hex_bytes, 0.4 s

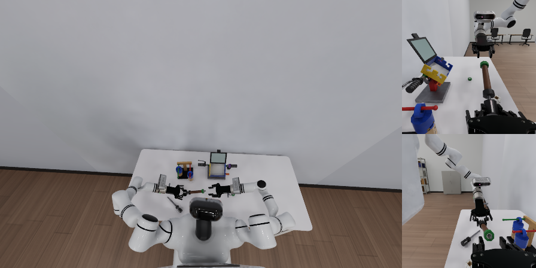R 64 1050 362, -95 31 2, 3 1 100, 37. L -116 1119 374, 91 42 -2, -2 2 -100, 26. Camera 1281, 0 78 63, 100 0 0

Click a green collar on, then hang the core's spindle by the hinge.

87071A6877F77FE7FE5A190A6289528D771C95CFFF
